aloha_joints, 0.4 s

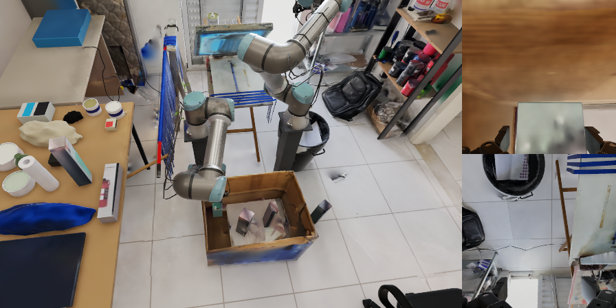R joints 44 -127 111 -95 -71 -41, 372 -348 426, 48 -2 -88, 3 100 -1, 88. L joints 256 11 123 -203 -96 -12, -172 213 -473, 35 2 -94, -1 -100 -2, 87. Camera -1037 220 1119, 60 -7 -79, -12 -99 0
[4.474, 0.188, 2.139, -3.548, -1.676, -0.207, 0.99, 0.763, -2.216, 1.934, -1.666, -1.235, -0.711, 1.00]

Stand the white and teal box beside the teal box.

[4.482, 0.141, 2.190, -3.552, -1.673, -0.200, 1.00, 0.763, -2.216, 1.934, -1.666, -1.235, -0.711, 1.00]
